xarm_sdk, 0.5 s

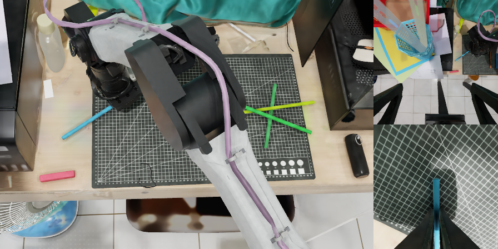R 422 19 18, 9 -14 -99, -81 -59 1, 6. L 272 268 452, 47 2 -88, 3 -100 -1, 90. Camera -2 -1 845, 40 -12 -91, -5 -99 11
right.set_servo_cartesian([422.3, 19.1, 17.7, 179.4, -9.9, -53.6])
right.set_gripper_position(59)
left.set_servo_cartesian([271.9, 267.7, 452.4, -179.6, -27.9, 1.3])
left.set_gripper_position(850)

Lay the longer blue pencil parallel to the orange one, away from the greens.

right.set_servo_cartesian([422.1, 13.2, 48.9, 179.3, -9.6, -47.2])
right.set_gripper_position(0)
left.set_servo_cartesian([272.0, 267.7, 452.5, -179.6, -28.0, 1.3])
